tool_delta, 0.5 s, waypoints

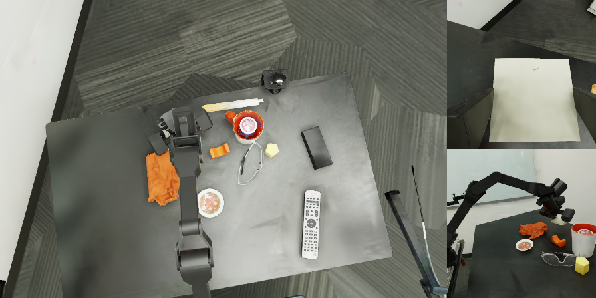R -155 1151 270, -29 79 54, 87 -1 48, 72. Camera 1211, -1 99 17, 100 1 0

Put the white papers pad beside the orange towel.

R491468477500499500490
